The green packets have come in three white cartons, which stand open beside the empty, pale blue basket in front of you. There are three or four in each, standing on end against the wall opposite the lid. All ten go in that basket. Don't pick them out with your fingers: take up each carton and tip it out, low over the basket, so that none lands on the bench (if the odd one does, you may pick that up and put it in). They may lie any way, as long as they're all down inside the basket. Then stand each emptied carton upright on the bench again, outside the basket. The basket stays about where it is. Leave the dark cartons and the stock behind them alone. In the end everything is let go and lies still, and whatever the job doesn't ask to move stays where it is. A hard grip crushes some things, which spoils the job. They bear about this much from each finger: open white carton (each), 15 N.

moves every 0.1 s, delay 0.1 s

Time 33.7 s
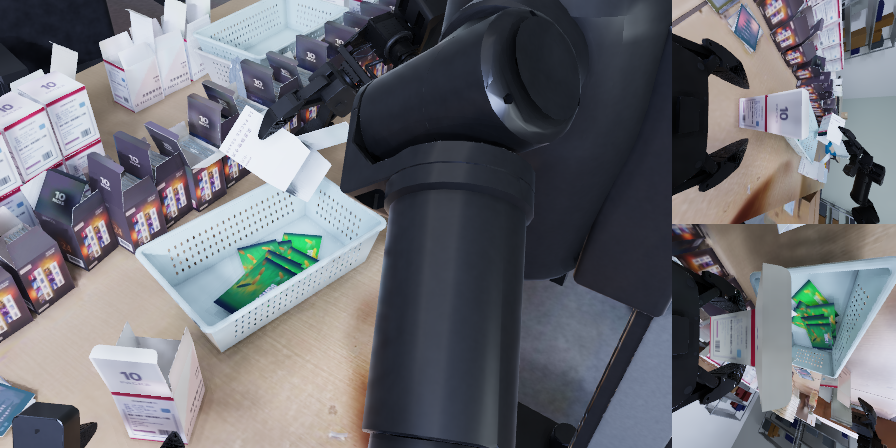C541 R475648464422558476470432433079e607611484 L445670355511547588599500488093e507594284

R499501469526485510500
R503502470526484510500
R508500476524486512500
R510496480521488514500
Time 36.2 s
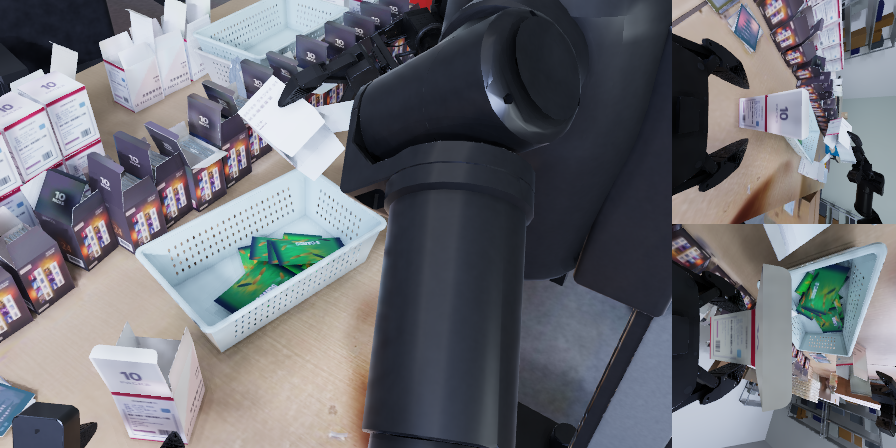C541 R484640476414547478462414465079e623604485 L445670355511547588599500488093e507594284

R516519530475511490500
R517520528474510490500
R519522527474510490500
R519522527474510491500
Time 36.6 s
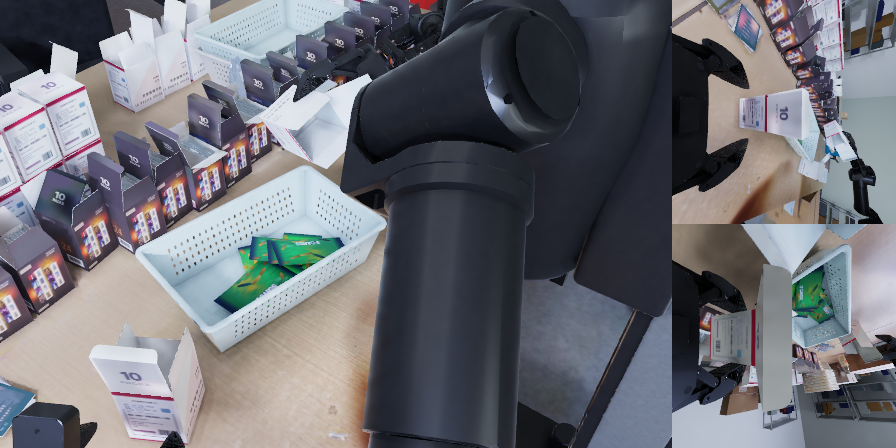C541 R490648487418549472447415506079e623603486 L445670355511547588599500488093e507594284

R520522525474510491500
R521523524474510490500
R521523521474510490500
R521524520474510491500
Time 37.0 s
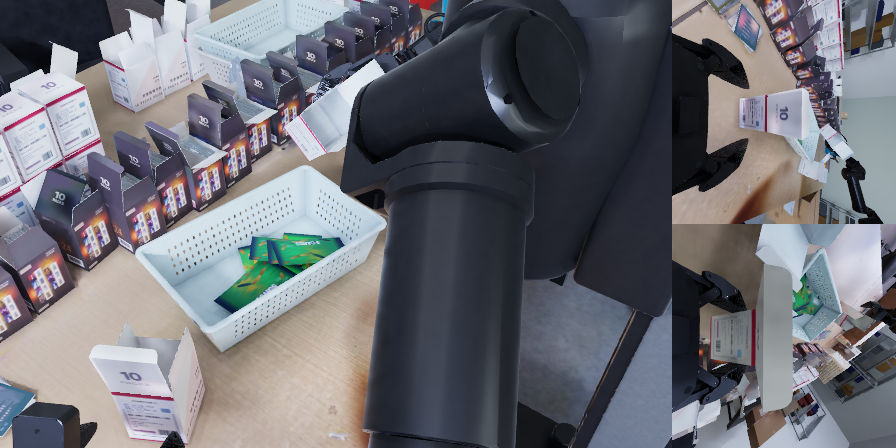C541 R499656497420548464441433544079e623603486 L445670355511547588599500488093e507594284

R522524516473509492500
R522524515473510491500
R521524514473510491500
R521524512473510492500
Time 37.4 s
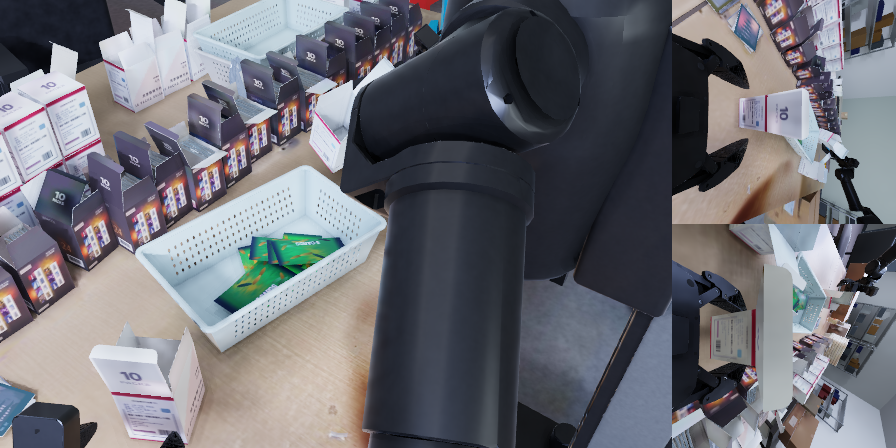C541 R509666504420541457443469576079e620606485 L445670355511547588599500488093e507594284

R517523509477509493500
R514521506481507494500
R508516503487505497500
R505515502492504498500
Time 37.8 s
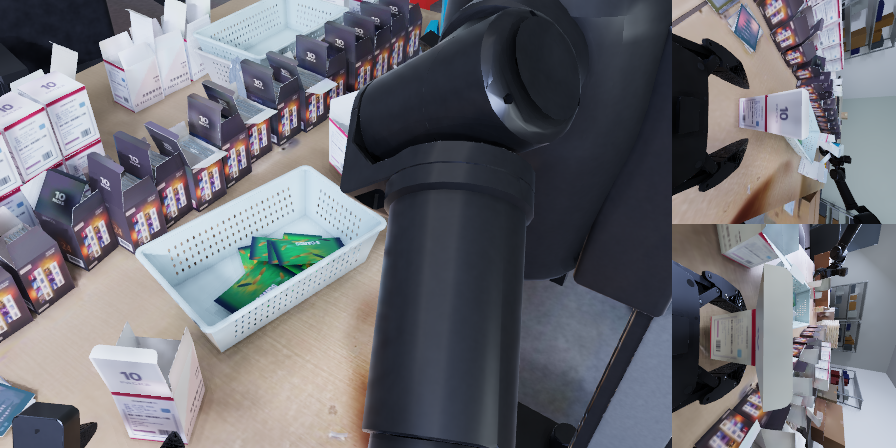C541 R516675507418535455451496587079e616609483 L445670355511547588599500488093e507594284

R501510500496502499500
R499506500
R499502500500500500515
R499501499500500500515
